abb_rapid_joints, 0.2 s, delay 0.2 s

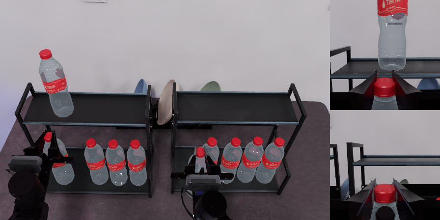R joints 40 91 43 65 40 -11, 396 -114 300, 98 0 21, 0 -100 0, 23. L joints 4 76 41 47 4 -1, 426 321 330, 98 -2 21, -2 -100 0, 22. Camera -129 -7 1030, 68 0 -73, 0 -100 1
T_ROB_R: MoveAbsJ [39.7,90.8,43.2,65.1,39.6,-11.4], vmax, fine, tool0;
T_ROB_R: g_MoveTo 23.4;
T_ROB_L: MoveAbsJ [3.8,76.1,41.2,46.8,4.3,-0.6], vmax, fine, tool0;
T_ROB_L: g_MoveTo 22.3;

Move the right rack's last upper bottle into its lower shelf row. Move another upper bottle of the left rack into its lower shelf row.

T_ROB_R: MoveAbsJ [35.1,110.3,55.4,73.0,36.1,-10.6], vmax, fine, tool0;
T_ROB_R: g_MoveTo 9.8;
T_ROB_L: MoveAbsJ [-0.2,96.2,40.2,69.1,0.4,0.7], vmax, fine, tool0;
T_ROB_L: g_MoveTo 9.7;
